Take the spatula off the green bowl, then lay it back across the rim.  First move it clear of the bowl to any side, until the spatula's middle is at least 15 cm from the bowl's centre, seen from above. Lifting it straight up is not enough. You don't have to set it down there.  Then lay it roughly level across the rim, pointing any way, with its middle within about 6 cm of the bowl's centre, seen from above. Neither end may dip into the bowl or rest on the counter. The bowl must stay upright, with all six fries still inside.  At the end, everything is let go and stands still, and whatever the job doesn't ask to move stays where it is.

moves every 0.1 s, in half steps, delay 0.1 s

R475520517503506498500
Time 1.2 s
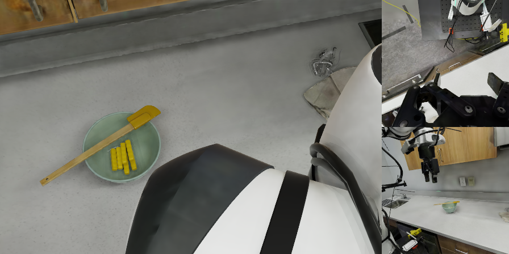C562 R527635262501599487403504525087e482580161

R451540535505510497500
R416568561511518495500
R390588576514524493500
R380600583516526492500
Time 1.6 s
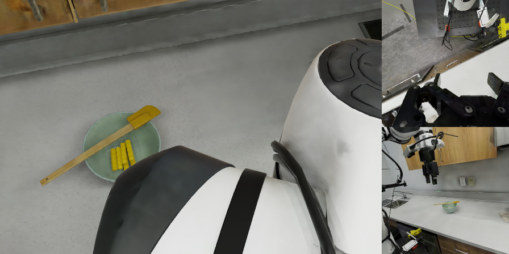C562 R520640267502599489405505529087e481580161

R377602582516528492500
R378602581516530492500
R381600581517530493500
R382600583517530493500
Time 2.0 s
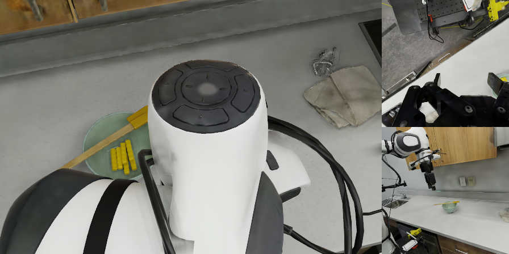C562 R501654280507600496409508541087e479579164

R383600585516530494500
R383600585516530494500
R382600586517530496500
R381602589515530497500
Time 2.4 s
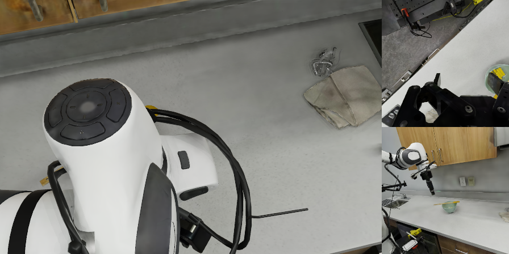C562 R484668292512599503416508553087e477576173

R381602589515530497500
R383600592514530496500
R389596600514530493500
R391594606514530496500
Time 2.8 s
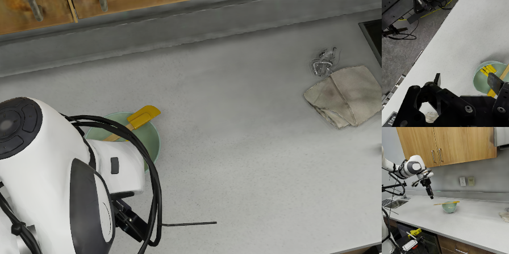C562 R466683303516598509424506565087e477574188

R387596611515528497500
R384598615513528498500
R381600617513530501500
R388596617511530502500
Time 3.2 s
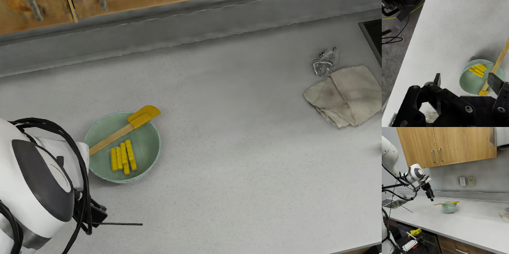C562 R450696316524596515433505574087e480575212

R398594611508528502500
R433566580504522499500
R463540553502514499500
R487514530502508499500
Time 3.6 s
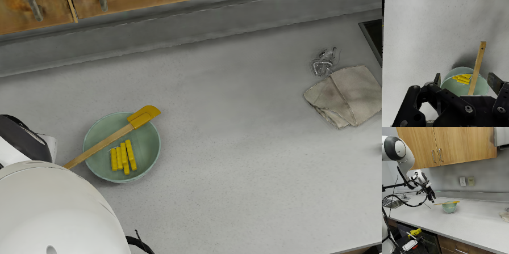C562 R436709328524596517441500581087e484584237

R502496521502506496500
R506490513504504495500
R507490507504504495500
R505494504
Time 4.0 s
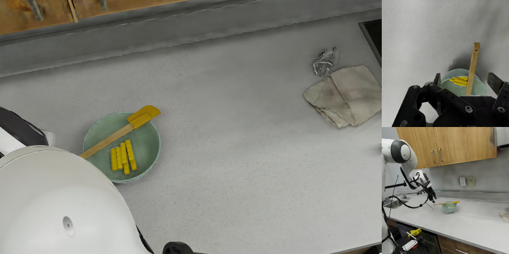C562 R435710331524596516443500582087e484587241

R506498501
R504498499
hold
hold
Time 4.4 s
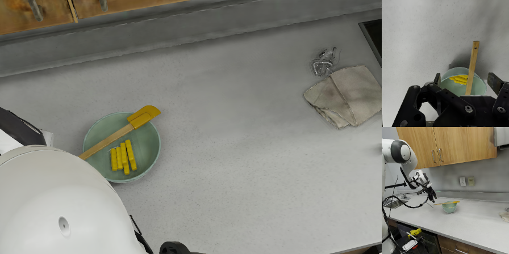C562 R435710331525595517444500583087e484587241

hold
R491522518500498500500
R479548540500496500500
R477574549500494500500
R476594550497494502500
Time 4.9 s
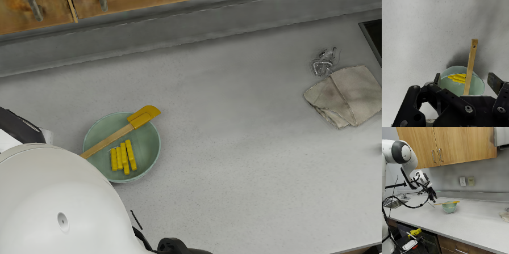C562 R435711334527595519443500582087e483588243

R483590540495496503500
R488576532496498505500
R488550522499498506500
R487528516500498507500
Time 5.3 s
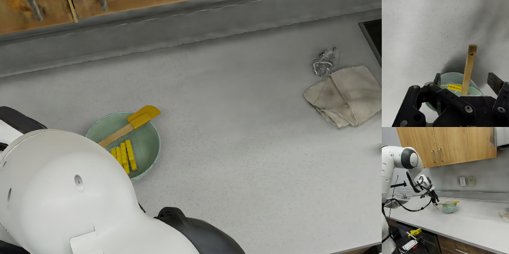C562 R435722338528594518442502581087e482595251

R483514511500498507500
R484508508502498506500
R484510506502498506500
R486512504500498507500
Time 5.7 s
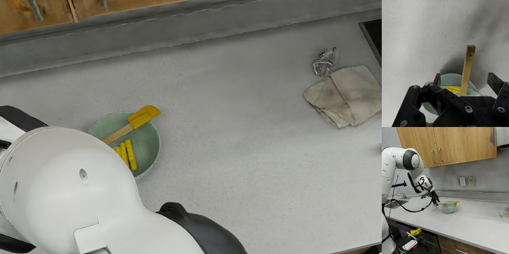C562 R434724339527595518441502581087e482596253

R489512502
R494510502
R498506501
hold
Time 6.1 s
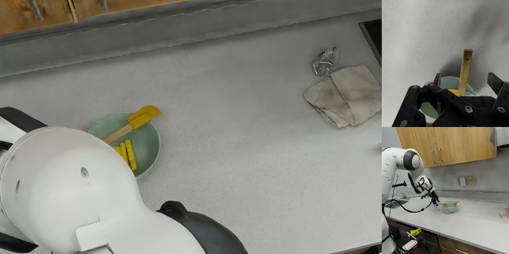C562 R433725340525595518441500581087e482597253

hold
hold
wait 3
R499500498500500500460
R498500497500500500460
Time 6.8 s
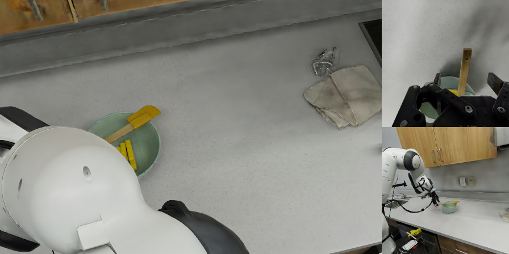C562 R433725340525595518441500581086e482597254

R498500497500500500460
R498500497500500500460
R498500497499500498460
R498500497499500498460
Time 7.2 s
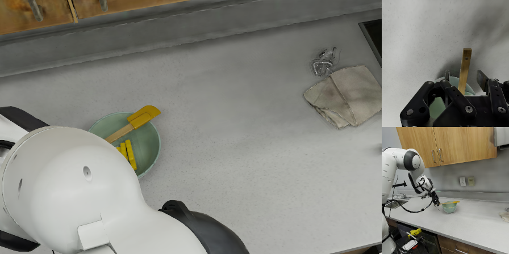C562 R433725340525595518441500581050e482597254

R499500498499500498460
R501500497499500498465
R502500499499500498475
R502500499499500498485
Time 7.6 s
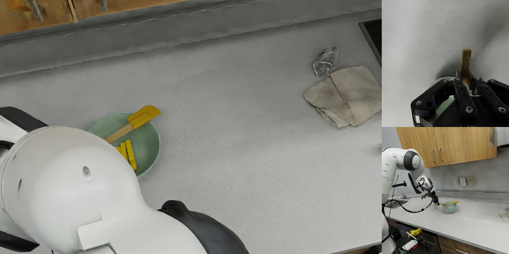C562 R433725340524595518441500581015e482597254

R502500499499500498486
R502500499499500498486
hold
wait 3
R503486498
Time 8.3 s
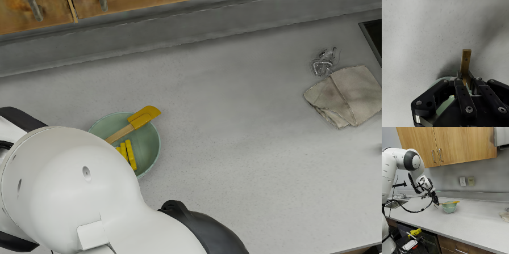C562 R433725340525595518441500581014e482597253

R504472495
R521458477
R538446456
R571446422
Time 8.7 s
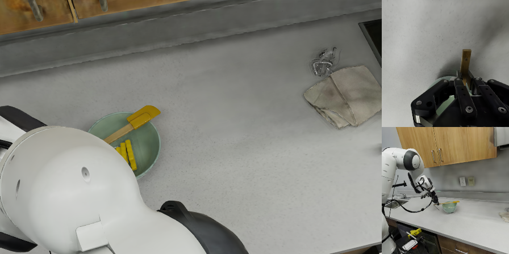C562 R433724339525595518441500581014e483596252

R597450393
R612462373
R619470361
R623476356
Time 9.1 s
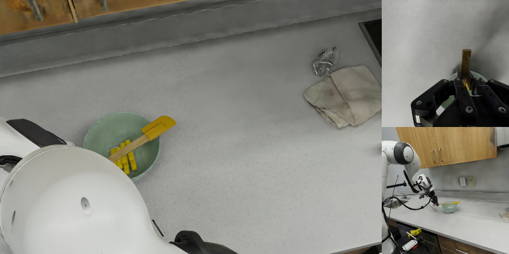C562 R443720328526595516441502581014e485588242

R620480355
R616480360506500501490
R612480368507500500490
R582478407508500502490
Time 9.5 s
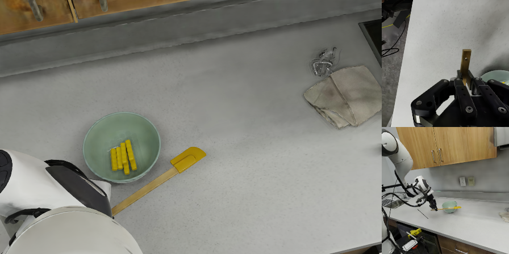C562 R458720310525596514441503581014e485579226

R556476443510498501490
R530476473510498501490
R517480489508498502490
R511486495507500503490
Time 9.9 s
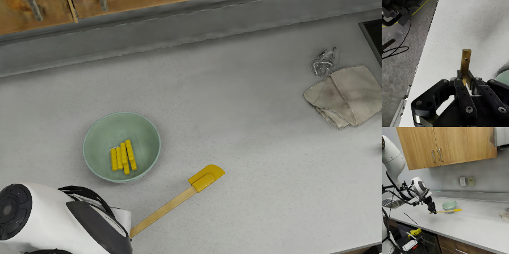C562 R466719301526595515441503581014e483575215

R508488497505500504490
R508490497
R508492497
R506494498
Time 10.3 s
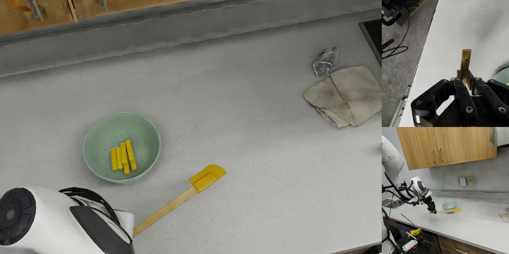C562 R466717301525595517441501581014e482574213

hold
hold
hold
R497504502
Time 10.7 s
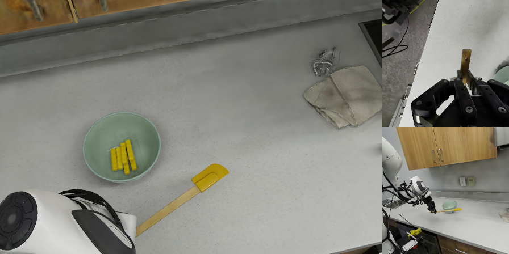C562 R467717300525595518441500581014e482574211

R497504502
R497504502
R497504502
R497504502
R497504502
R497504502
R470502534
R444500568
R417498603
R402502620
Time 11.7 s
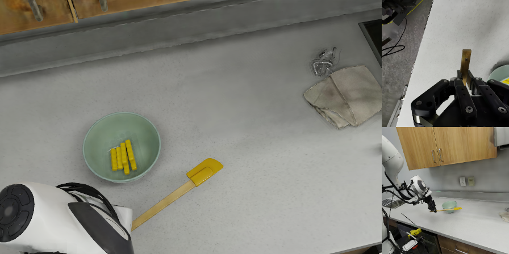C562 R464716305524595519440499580014e483575215

R392510630
R391518632
R398530625499506498490
R408540621499506496490
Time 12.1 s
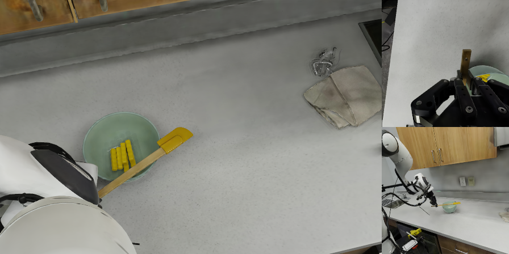C562 R449715321523596519439499579014e485581230

R435552594499506496490
R456556568501506494490
R478550543501506494490
R492540527503506493490
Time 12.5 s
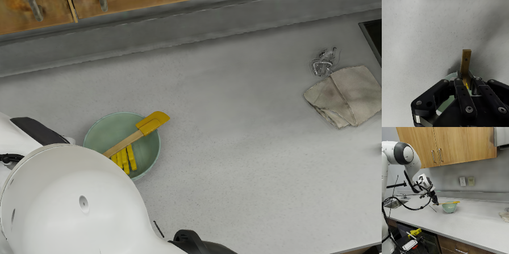C562 R438721333521596518439499579014e485590245

R499522517502506492490
R501508512504506492490
R500502507504506492490
R502500506504506492490
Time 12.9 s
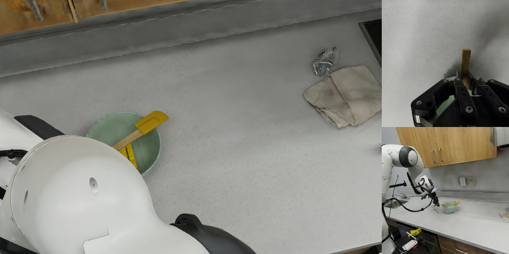C562 R438725335521596517439499579014e485593249

R502500506504504492490
R502502506504504492490
R501502504503504493490
R499502503501504494490
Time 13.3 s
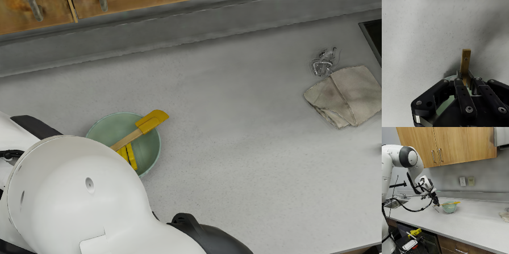C562 R438725336523596518440500580014e484593250

hold
hold
hold
hold
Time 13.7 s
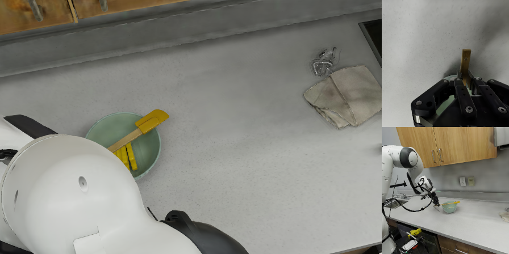C562 R438725336525595518441500581014e483594250

hold
hold
hold
R501498497500498500540
R501498497500498500540
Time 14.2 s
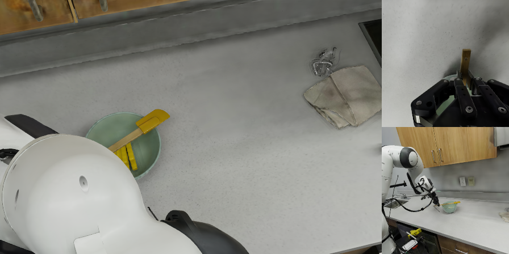C562 R438725336525595518441500581014e483594250

R498490497500498500540
R496482493500500500540
R496450476500500500540
R497420459500500500540
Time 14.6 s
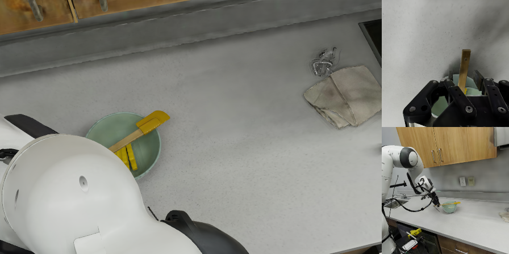C562 R438724337525595518441500581048e483593249

R521406419498500501535
R548404381498498501525
R556430393497498499516
R551456421499498498506
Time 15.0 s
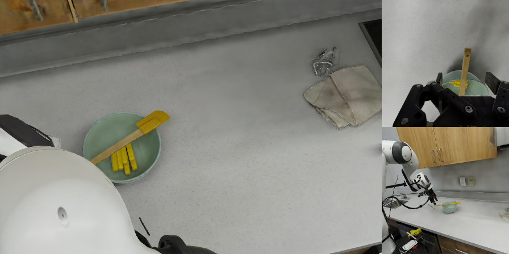C562 R437714330525595518442500581084e483587242

R532478450
R515492468499496506500
R506498479497496507500
R503498483497496507500
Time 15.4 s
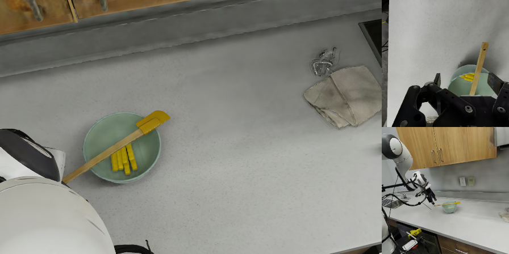C562 R442710323528594518442501582088e483582232

R504494488499498506500
R502494492
R501494494
R498496497
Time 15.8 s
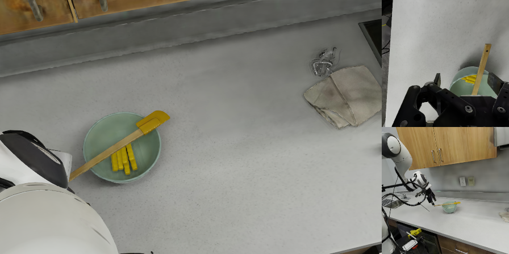C562 R443710322525595518441500581088e483581231

hold
hold
hold
hold
